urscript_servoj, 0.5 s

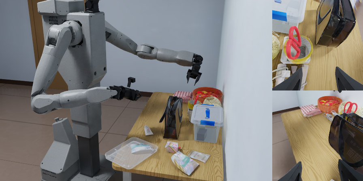R joints 6 -32 18 117 -13 -23 49, 432 -36 256, 26 90 -34, 96 -28 0, 55. L joints 44 42 -32 -49 11 10 93, 681 376 246, -1 -78 -63, -94 -20 26, 49. Torso joints -228. Base. Head 0 24. Camera 1148 -1583 907, -40 85 -34, 91 42 0
servoj([0.1078, -0.5559, 0.3087, 2.0488, -0.2182, -0.3958, 0.8634]) # right
rq_move(100) # right
servoj([0.7714, 0.7320, -0.5621, -0.8637, 0.1911, 0.1750, 1.6250]) # left
rq_move(116) # left
set_torso([-0.228])
set_base([0.000, 0.000, 0.0000])
set_head([0.0001, 0.4275])

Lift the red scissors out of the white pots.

rq_move(99) # right
rq_move(114) # left
set_base([0.024, -0.006, 0.0109])
